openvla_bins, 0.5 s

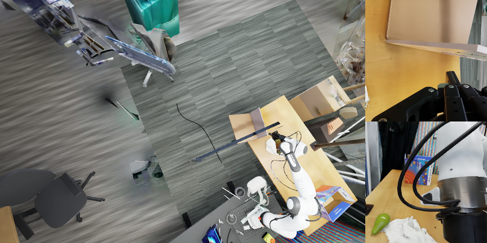R 793 113 1843, -43 -31 85, -31 -83 -46, 0. Camera 2015, 0 -19 -98

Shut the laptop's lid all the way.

77 130 135 129 128 128 0
